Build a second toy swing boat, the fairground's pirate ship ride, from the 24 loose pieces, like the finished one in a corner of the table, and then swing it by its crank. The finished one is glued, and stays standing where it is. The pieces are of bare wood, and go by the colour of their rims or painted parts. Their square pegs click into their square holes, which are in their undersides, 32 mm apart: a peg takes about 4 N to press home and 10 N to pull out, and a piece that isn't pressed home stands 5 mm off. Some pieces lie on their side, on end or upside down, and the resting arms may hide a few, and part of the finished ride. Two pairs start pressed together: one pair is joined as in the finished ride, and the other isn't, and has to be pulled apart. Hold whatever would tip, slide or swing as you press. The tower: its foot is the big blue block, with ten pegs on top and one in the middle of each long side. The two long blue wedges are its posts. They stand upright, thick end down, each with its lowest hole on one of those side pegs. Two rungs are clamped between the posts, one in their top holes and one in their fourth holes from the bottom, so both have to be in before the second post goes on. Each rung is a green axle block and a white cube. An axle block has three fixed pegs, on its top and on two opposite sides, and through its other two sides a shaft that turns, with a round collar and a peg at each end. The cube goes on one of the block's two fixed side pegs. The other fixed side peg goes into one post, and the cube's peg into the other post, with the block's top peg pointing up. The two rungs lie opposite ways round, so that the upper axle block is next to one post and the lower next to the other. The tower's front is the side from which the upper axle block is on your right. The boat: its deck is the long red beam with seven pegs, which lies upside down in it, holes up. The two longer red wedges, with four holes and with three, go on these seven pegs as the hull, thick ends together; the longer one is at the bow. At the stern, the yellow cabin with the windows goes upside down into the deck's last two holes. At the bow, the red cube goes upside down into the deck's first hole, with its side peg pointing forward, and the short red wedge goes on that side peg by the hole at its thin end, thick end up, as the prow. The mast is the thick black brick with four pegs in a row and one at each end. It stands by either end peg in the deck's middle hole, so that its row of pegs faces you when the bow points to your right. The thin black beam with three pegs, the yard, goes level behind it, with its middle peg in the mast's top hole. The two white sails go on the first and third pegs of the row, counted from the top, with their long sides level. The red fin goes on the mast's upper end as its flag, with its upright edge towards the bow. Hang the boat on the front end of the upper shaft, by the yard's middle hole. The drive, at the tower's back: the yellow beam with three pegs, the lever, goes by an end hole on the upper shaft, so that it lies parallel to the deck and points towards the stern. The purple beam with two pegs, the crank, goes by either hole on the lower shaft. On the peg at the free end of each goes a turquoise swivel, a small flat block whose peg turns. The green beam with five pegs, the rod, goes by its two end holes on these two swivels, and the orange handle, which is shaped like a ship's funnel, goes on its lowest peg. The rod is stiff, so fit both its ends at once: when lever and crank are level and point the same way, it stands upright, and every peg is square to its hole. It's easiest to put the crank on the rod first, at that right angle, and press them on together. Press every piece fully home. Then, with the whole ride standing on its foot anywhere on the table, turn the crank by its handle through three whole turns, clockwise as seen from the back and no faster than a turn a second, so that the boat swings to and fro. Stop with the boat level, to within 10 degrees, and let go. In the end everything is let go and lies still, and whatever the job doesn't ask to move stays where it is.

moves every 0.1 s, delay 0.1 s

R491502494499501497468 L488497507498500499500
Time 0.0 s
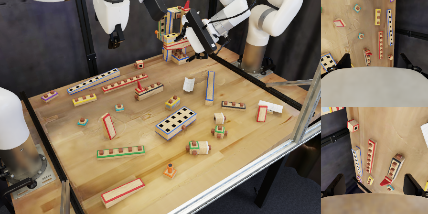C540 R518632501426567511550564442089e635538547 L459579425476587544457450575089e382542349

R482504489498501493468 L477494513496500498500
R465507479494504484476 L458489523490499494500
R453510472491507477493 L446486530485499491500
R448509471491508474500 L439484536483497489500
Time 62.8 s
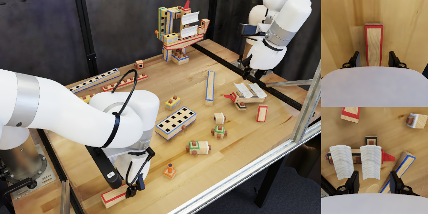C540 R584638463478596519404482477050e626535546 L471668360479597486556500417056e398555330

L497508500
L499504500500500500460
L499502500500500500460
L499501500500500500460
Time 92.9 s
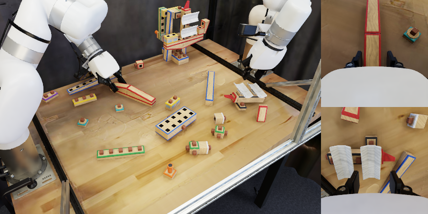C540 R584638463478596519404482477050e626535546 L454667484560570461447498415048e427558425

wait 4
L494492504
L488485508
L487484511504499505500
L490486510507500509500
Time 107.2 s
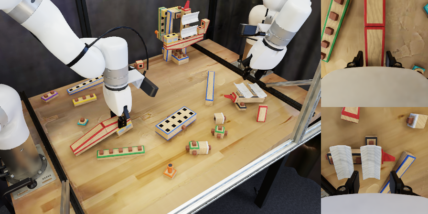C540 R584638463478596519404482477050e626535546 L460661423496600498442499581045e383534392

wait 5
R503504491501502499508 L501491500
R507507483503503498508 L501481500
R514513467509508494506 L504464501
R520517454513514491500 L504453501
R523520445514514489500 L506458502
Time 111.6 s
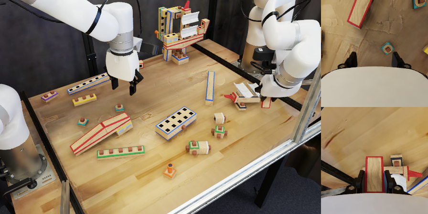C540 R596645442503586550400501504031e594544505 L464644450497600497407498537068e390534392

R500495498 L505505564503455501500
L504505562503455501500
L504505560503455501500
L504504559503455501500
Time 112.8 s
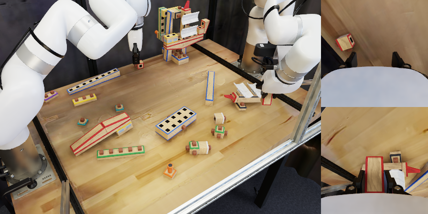C540 R596642442503587550400500504031e594543506 L469653521500600498506498400068e440568421

L509509553503483500500
L510515529502493499500
L508521511
L507513500
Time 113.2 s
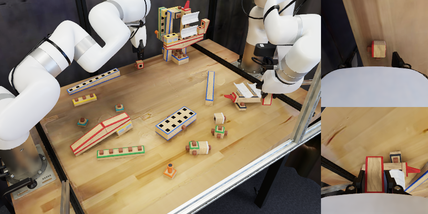C540 R596642442503587550400500504031e594543506 L471660541500600500537500407068e430592443

L501505499
hold
hold
hold
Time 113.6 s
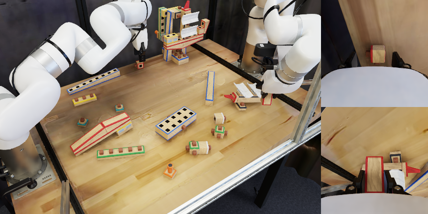C540 R596642442503587550400500504031e594543506 L472662541500600500537500407068e431593443

hold
L500509499
L500518499
L499522498
L499521499
L500515499
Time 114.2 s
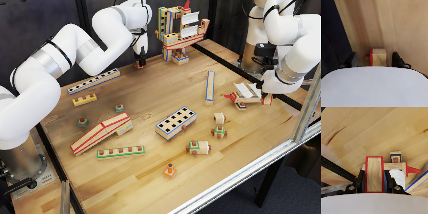C540 R596642442503587550400500504031e594543506 L472669541501600500537500407068e432594442

L501511499
L501505499500501500460
L500501499500501500460
L500499500500500500460
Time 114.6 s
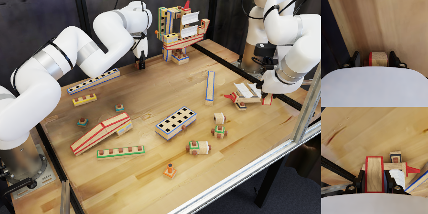C540 R596642442503587550400500504031e594543506 L472673541500600500536500407050e433596442

L501499501500500500460
L500499501500500500460
L500500500501500500460
hold
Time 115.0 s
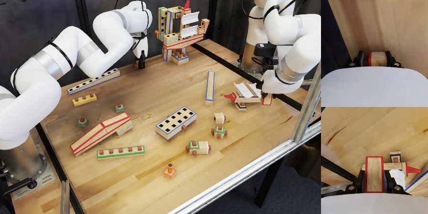C540 R596642442503587550400500504031e594543506 L472673541500600500536500407042e432596442

hold
hold
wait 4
R489499502498502500490 L500489500
R478498504495504499490 L500478500
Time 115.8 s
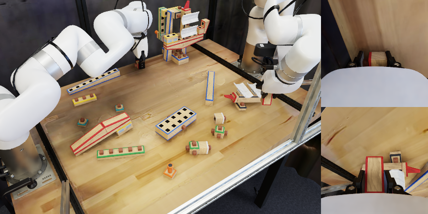C540 R596642442503587550400500504031e594543506 L472673541500600500536500407042e433595442

R459495508488508498490 L491468494
R446493511483511497490 L482465486
R436492516480516495490 L466467470
R436493516477518492490 L452473461
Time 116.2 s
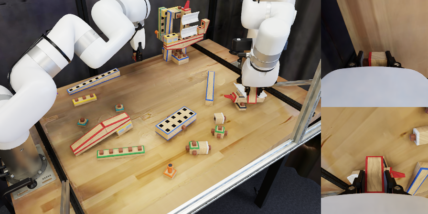C540 R579640443513595529402509515031e598538519 L468659537501600502534502406042e435581434

R434493517476520490490 L447475455497497501490
R436493517475521488490 L447475454497497501490
R435493517475522485490 L450473456
R435493516476522482490 L450473456
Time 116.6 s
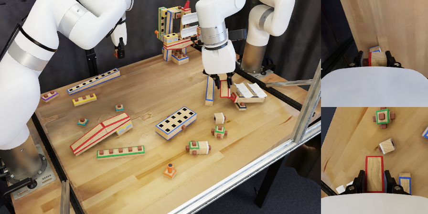C540 R553636447532593485412536532031e600535528 L448646521499600501535501406042e433558416

R434493515477520479490 L450473456
R433492514477518478490 L451473456
R431492513479516479490 L452473457
R431493513480514479490 L461471465501499498490
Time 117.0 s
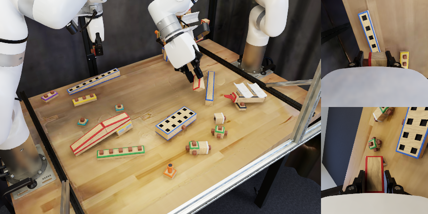C540 R532633451548571449435568534031e586539529 L431635506498600501535501407042e421543402

R457497508489508488490 L473486474499499497490
R459498509492506491490 L473494473497499497490e508499474
R476494502494502494490 L473490479e537504471
R460499510493505491490 L462476477502498502490
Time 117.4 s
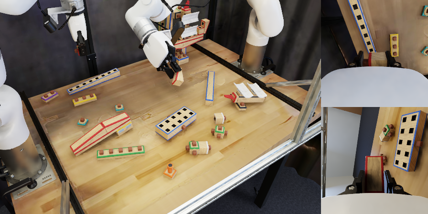C540 R512629454554547430457587525031e566549531 L418628492502600498535498406042e404535391

R463493505492504490490 L455472466
R463500508494503494490 L448467462502497502490
R481498502497501498490 L449468461501498501490
R493500500 L451469461
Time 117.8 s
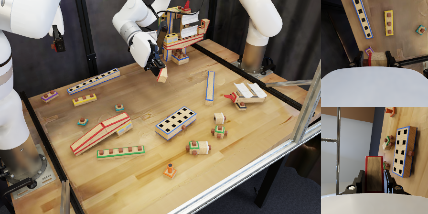C540 R498628458554534423469593519031e554561534 L399616478500600499535499406042e419539374

L452469462
L454469462
L464476471
L474483480
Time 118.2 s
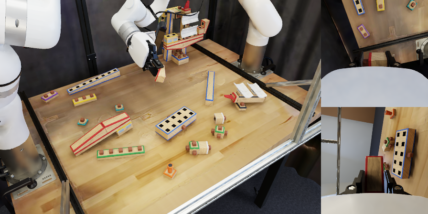C540 R497628458554533423469593519031e553562535 L381604462500600499535499406042e423543366

L488492490
L496497498
hold
hold
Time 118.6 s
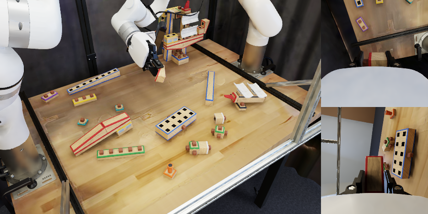C540 R497628458554533423469593519031e553562535 L376601458501600500536500407042e424544364

L513498498500500502490
L525496495499500503490
L546493492498502505490
L559492490497502506490
L566490490497504508490
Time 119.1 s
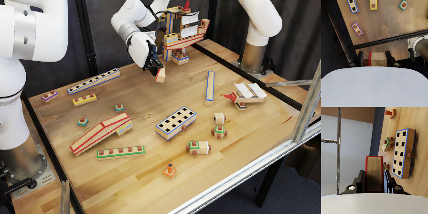C540 R497628458554533423469593519031e553562535 L389599455497600497537499407042e428548360

L567490490496504509490
L568490490496505509490
L568490490497505509490
L568490489498505509490
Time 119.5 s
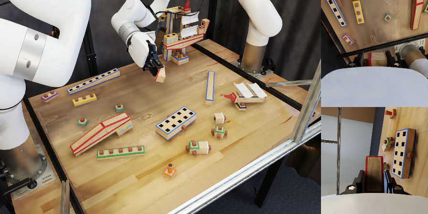C540 R497628458554533423469593519031e553562535 L417596450485598491534497406042e432552355

L569490490498506508490
L570490490499506507490
L570490490500505506490
L570496493501506506490
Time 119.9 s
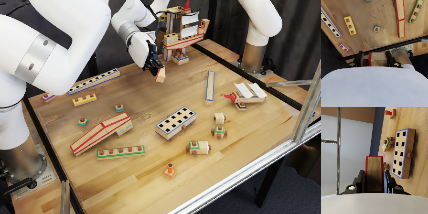C540 R497628458554533423469593519031e553562535 L445592445474596489529497404042e435554357

L570502497501507505490
L569513502502506504490
L567521506503506503490
L563530510504506503490e520514523
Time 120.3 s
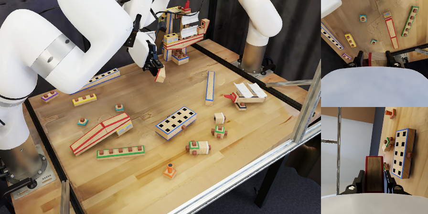C540 R497628458554533423469593519031e553562535 L470593445469595492524500403042e440555364

L561534512505506502490e521517523
L560536511505506501490
L559537512506506501490
L558538514506505500490
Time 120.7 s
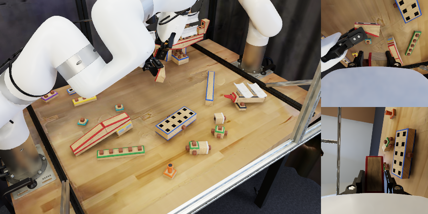C540 R497628458554533423469593519031e553562535 L498609450466594502517508402042e450564375

L557539516506505499490
L539543521507505499490
L522547524508505499490
L497542522505503499490
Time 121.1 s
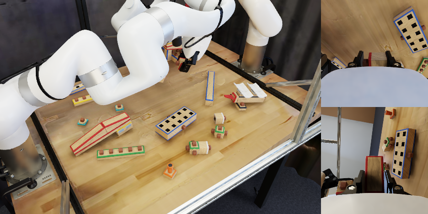C540 R497628458554533423469593519031e553562535 L518625459469594514510518402042e457575383

L479535520503501500490e500500480
L471516510e494490480
L471503498
L484497496
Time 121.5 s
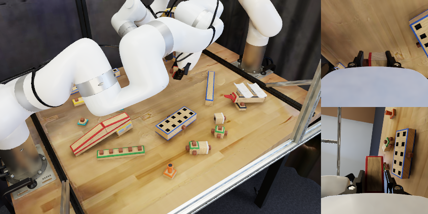C540 R497628458554533423469593519031e553562535 L511636465470593519508523403042e457576376

L493500499
hold
hold
hold
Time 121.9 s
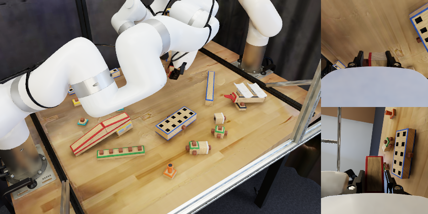C540 R497628458554533423469593519031e553562535 L508635464470594519509522403042e456574374

Le494487506
Le487475512
L502501497e484471516
L502502495e484474518
L503502495e483476521
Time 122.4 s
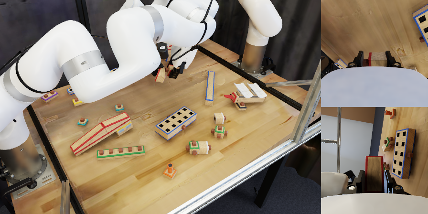C540 R497628458554533423469593519031e553562535 L508635465469593520509524403042e451566379

L503502495e482478523
L503503495e482480525
L503502494e482483526
L503502494497501499490e482486528
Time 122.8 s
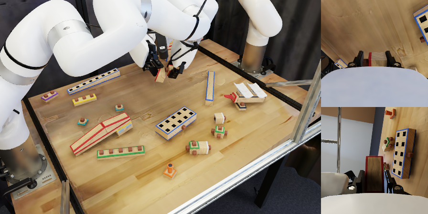C540 R497628458554533423469593519031e553562535 L507635466469593520509524403042e444557388

L504501494e482489529
L504501495e482492530
L506500493
L505500493
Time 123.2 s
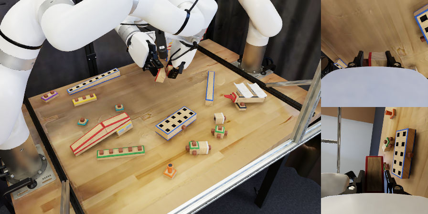C540 R497628458554533423469593519031e553562535 L507635466469593519509523403042e438553399

L502500497
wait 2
L499499501
L497499501499501500490
L494498500
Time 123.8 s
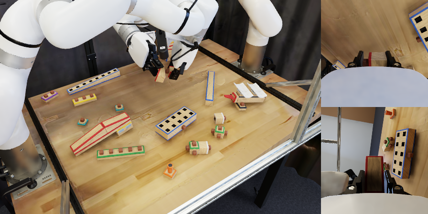C540 R497628458554533423469593519031e553562535 L508635464470594518508521403042e437552400

L492498499
L494498499
L496499499
L497500500
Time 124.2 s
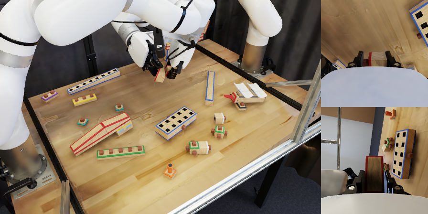C540 R496628458554533423469593519031e553562535 L506634464470594518508521402042e435551400

L496500500
L497500501
L497500501
L497500501
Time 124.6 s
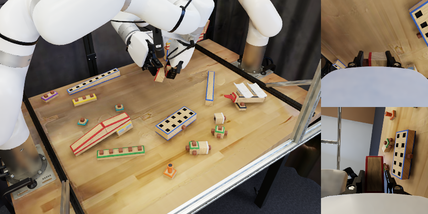C540 R496628458554534422469593519031e553562535 L506634464471594518507521402042e434550399

L498500501
R502501500 L498500501
R502501500 L498500501
R502501500 L498501501
R502501500 L498501501
R502502500 L497501500
R502502500 L497501499
R502501500 L497500498
R502501501 L498500499
R502502501 L498499500
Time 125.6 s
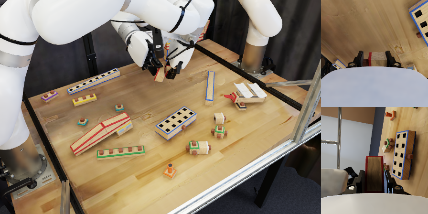C540 R496628458553534422469593519031e553562535 L505634464471594518508521403042e434550399

R502502501 L498499500
R502502501 L499499500
R502502501 L499499501
R502503501
R502503501
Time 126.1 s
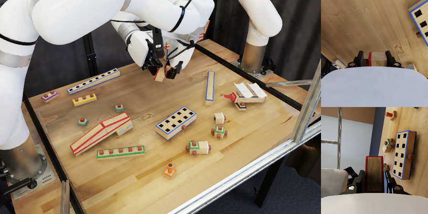C540 R496627458553534422469593519031e553561535 L505634463470594518507521402042e434550399

R502503501
R502503501
R502503501
R502503501
R502503501
R502503501 L498500501
R502503501 L498501502
R502503501 L498501502
R502503501 L497502502
R502502500 L498501501
R502502500 L498500500
R502502500 L498500499
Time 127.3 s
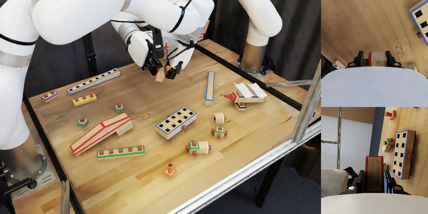C540 R496628458553534422469593519031e553562535 L505634464471594518507521402042e434550399

R502502500 L498500498
R502502500 L498499500
R502502501 L498499501
R502502501 L498500502
R502502501 L498500503
R502502501 L498499503
R502502501 L499499502
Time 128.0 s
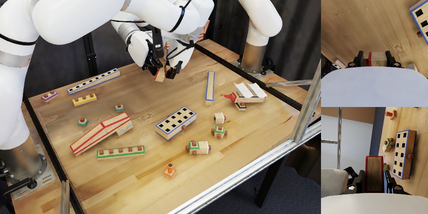C540 R496628458554533423469593519031e553562535 L505634464470594518508521402042e434550399

hold
hold
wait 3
L498501500500499501490
L496502499
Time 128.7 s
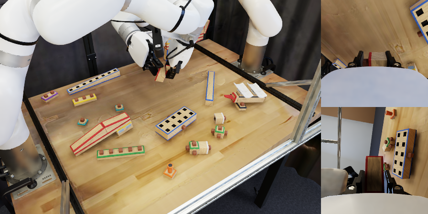C540 R497628458554533423469593519031e553561535 L505634464470594517508521402042e434550400

L495501499
L495500498
L495500498
L494500499
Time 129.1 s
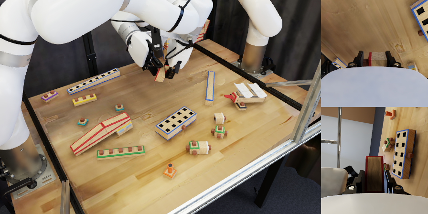C540 R496628458554533423469593519031e553561535 L504634464470594518508521403042e434550399

L494500499499500502490
L494500500
R502502500 L494501500
R502502500 L494501500
